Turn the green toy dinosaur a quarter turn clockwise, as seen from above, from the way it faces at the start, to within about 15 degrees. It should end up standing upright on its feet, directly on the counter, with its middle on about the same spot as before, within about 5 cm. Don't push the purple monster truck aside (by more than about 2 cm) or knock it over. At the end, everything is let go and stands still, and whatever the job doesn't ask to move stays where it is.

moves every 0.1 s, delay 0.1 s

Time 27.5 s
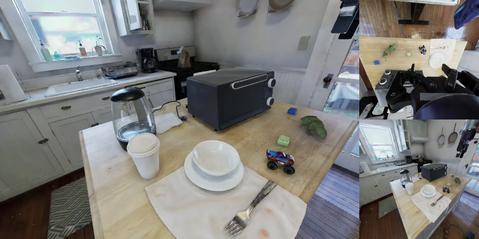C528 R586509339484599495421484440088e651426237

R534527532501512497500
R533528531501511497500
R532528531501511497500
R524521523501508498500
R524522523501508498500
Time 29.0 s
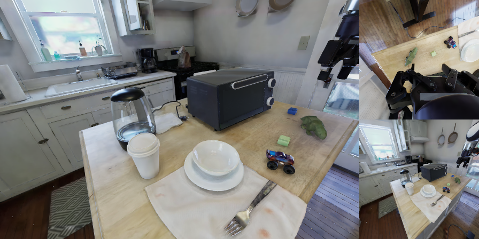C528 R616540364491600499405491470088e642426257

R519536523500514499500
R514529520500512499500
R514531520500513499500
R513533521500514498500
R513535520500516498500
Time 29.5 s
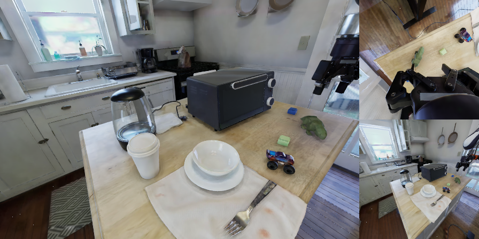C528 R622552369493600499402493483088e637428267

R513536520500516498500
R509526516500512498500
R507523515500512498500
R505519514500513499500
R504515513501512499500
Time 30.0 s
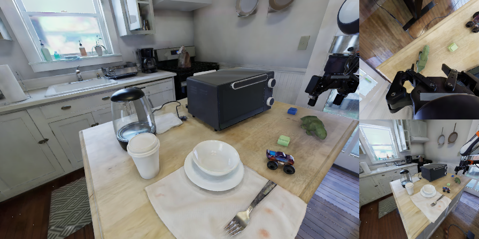C528 R626564373496600499400496498088e633431275

R504514512501512499500
R504513511501511499500
R503512510500511499500
R502509509500509500500
R501508509501510499500
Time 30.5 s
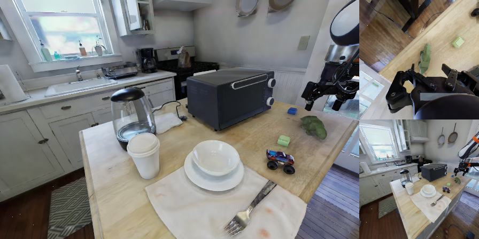C528 R627569374498600499400498509088e631434279

R501508509501511499500
R501507508501511499500
R501506508501510499500
R500505508501510499500
R499503508501508499500
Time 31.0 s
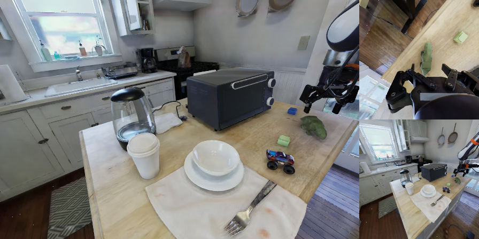C528 R628572375499600499402499520088e630435282

R499502507501505499500
R499500507501503500500
R499500506
R499499506
R499499506
R499499506
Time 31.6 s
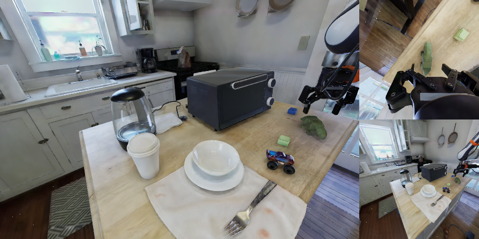C528 R628573375500600500403500524088e630435282

R499500504
R499501502
hold
hold
hold
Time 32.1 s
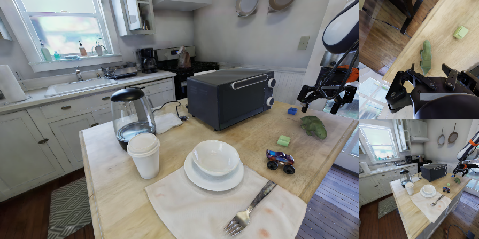C528 R628573377500600500403500525088e629436283

hold
hold
R500504500500500500487
R499509500500500500487
R499517500500500500489
R499524499
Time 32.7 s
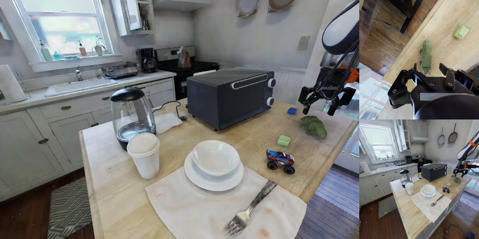C528 R628574377500600500403500526075e629436284

R499527499
R499526499
R499522499
R499518500
R500512501
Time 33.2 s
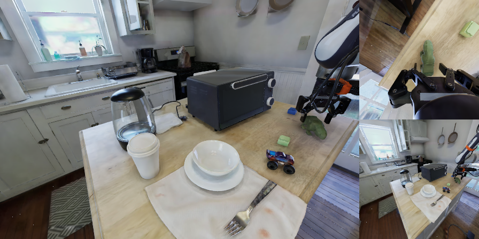C528 R628583376501600500404501528074e626440288

R500508501500497501500
R500504501500497501500
R500502501500497501500
R500501501500497502460
R500500501500497502460
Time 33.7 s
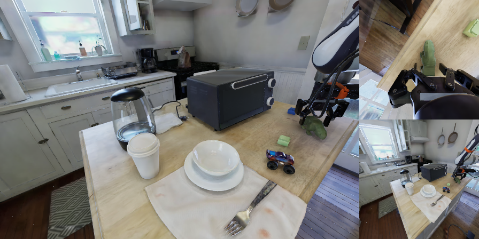C528 R628585376501600500404501528073e625441290

R500500500499497502460
R500500500499498501460
R500500500499499501460
R499500499499499500460
R499500499499500500460
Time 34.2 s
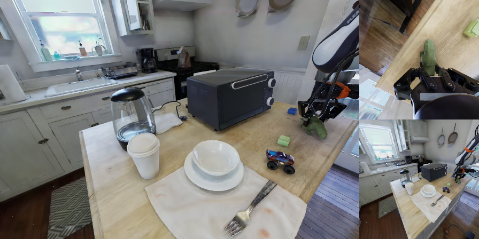C528 R628585377500600500403500526041e626441290

R499500498499500500460
R499500498499500500460
hold
hold
hold
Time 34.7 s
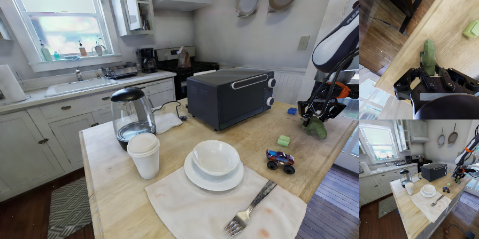C528 R628585377500600500403500525041e626441290

hold
R500498499
R500496500
R501491500
R501485500
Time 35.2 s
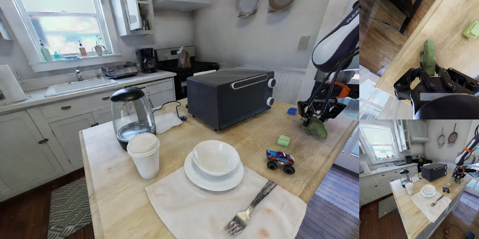C528 R627585376500600499403500525041e626441290

R501483500
R502481500
R502483499
R503486498
R503489497
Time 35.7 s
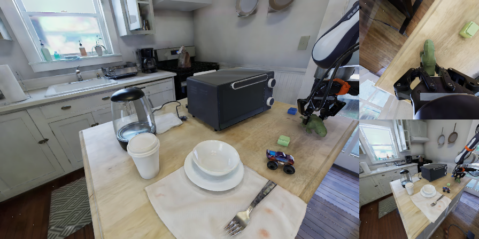C528 R627583377499600499403499525041e626440289

R503490497
R503491497
R503491497
R502491497
R501493496
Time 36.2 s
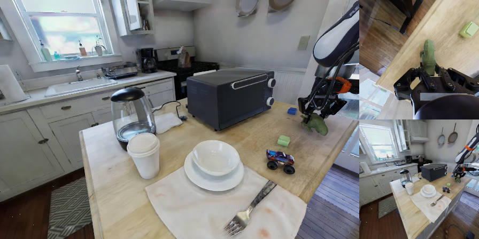C528 R628581378499600499403500524041e627440289

R500496496
R500499496
R500501497
R500502499
R500502501
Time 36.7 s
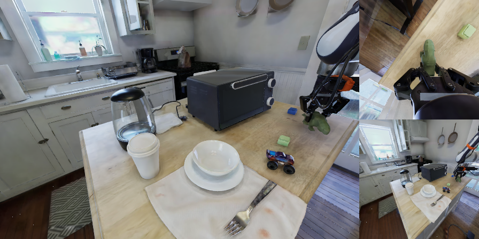C528 R628580376500600499403500525041e627439287

R500501502
R500501503
R500501503
R500501503
R500501503
R500501503
R500501503
R500501502
R500501502
hold
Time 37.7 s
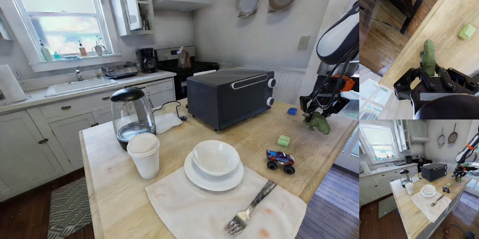C528 R628580376500600499403500525041e627439287

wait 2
R500501501500506500490
R500501501500512500490
R500501501500522500490
R500501501500530500490
R499502501500539500490
R499503500500546501490
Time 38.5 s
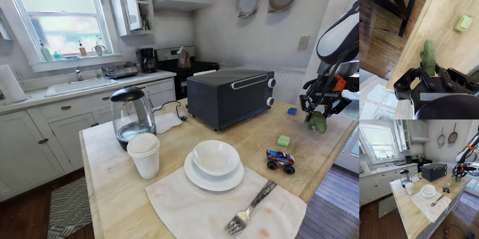C528 R628579377500600500411500546041e626439287

R498503500500552501490
R499503499500555501490
R499503499500557501490
R498503499500557501490
R498503498499554501490
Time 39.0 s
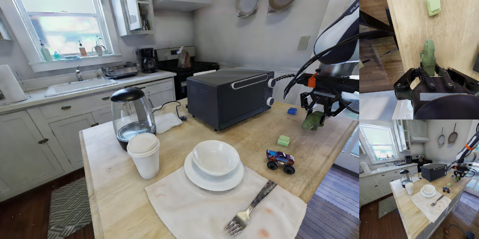C528 R628579377501600501458499591041e623439286

R499503498499551501490
R499505498499543501490
R499506498499537501490
R499509498499526501490
R499511498499517501490
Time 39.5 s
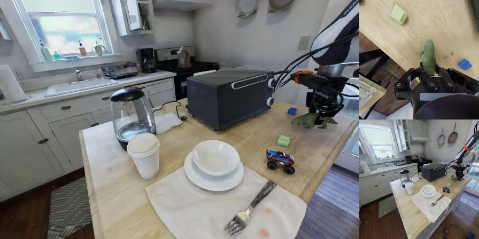C528 R628580377501600501513498599041e619440286

R499511499499510501490
R499511500499506501490
R499511501500504501490
R498509502500503501490
R497508503
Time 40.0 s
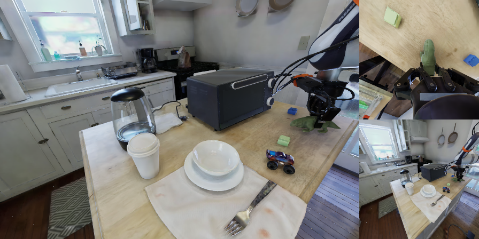C528 R628583376502600500524499597041e617441287

R496508503
R496507503
R496507503
R497505502
R497504503
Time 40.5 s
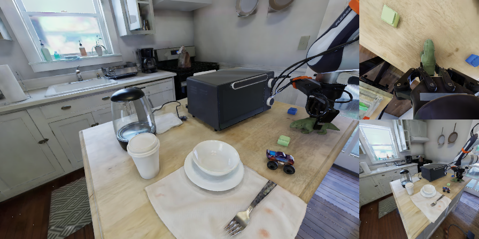C528 R628585376502600500525499597041e616442288

R497504502
R497504502
R497504502
R497503502
R498503502
R499503501
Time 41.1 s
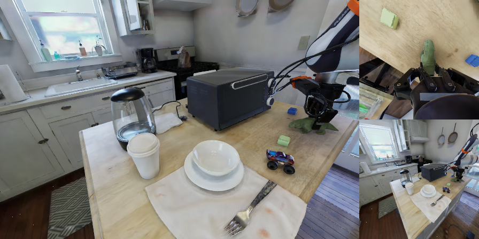C528 R628585377501600501526499596040e616443288

R500503500
R501503499
R501503499
R501503499
R501503499499499500530
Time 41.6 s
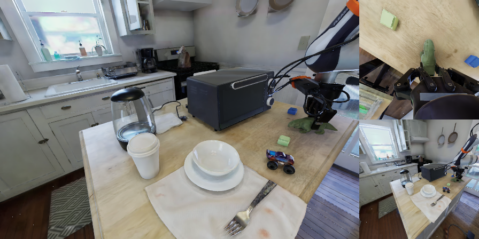C528 R627585377500600501526499597040e616443289

R501503499499499500530
R501503498499499500530
R502502499499499500522
R501499500500500500513
R501496501
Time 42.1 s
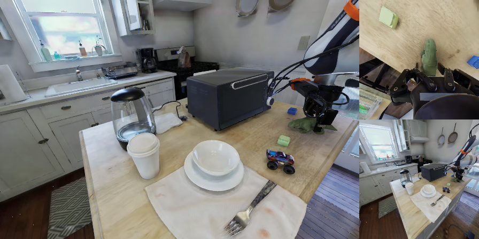C528 R628587376501600500525500597068e616444289

R500496500
R500496499
R500497498
R500497498
R500497498
R500497498
R499497498
R499493498500500501505
R499490497500500501505
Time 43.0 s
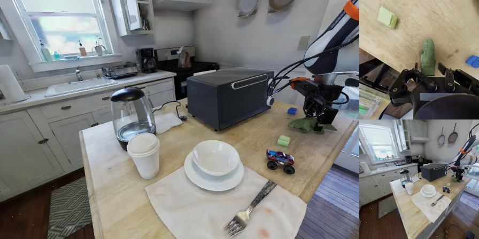C528 R628586377501600500526499597070e616443289

R499479497499500501505
R499470495
R499463494
R498460494
R498464493499501499513
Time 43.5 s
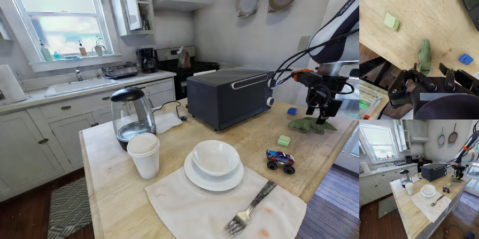C528 R628578378499600501525499597075e619440286

R498470492499501499513
R498480491499501498510
R499487491
R499494491
R499498492498501498500
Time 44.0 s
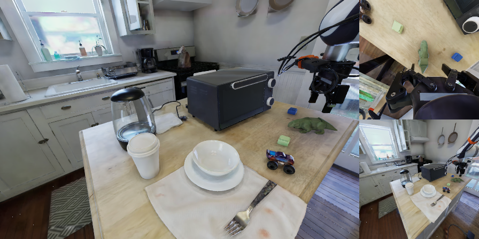C528 R628568378498600502524499597088e623436280

R500500493498501498500
R500501494499502498500
R500501494499502498500
R500500495
R500500495
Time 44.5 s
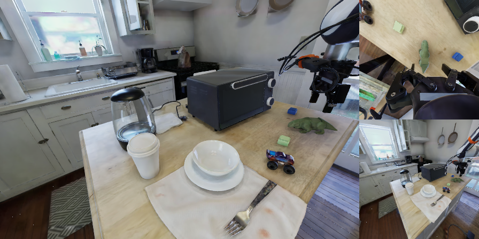C528 R628568378499600501525500597088e623435280

R500499497
R500499498
hold
hold
hold
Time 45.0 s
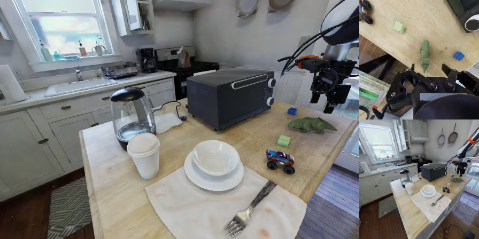C528 R628568377500600500526500597088e623435279

hold
hold
hold
hold
hold
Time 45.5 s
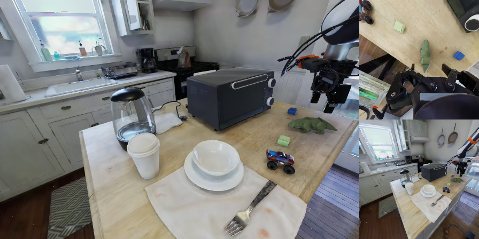C528 R628568377500600500526500597088e623435279

hold
hold
hold
hold
hold
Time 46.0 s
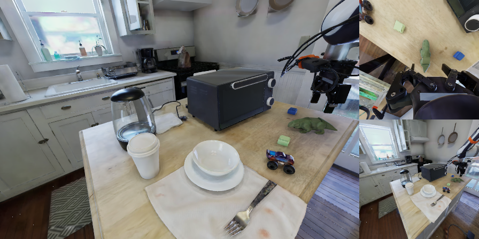C528 R628568377500600500526500597088e623435279

hold
hold
hold
hold
hold
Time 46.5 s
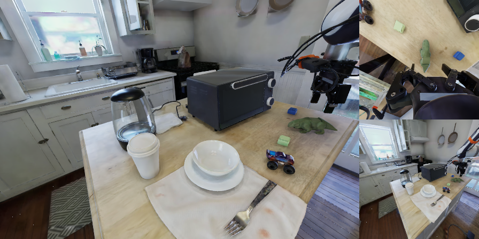C528 R628568377500600500526500597088e623435279

done
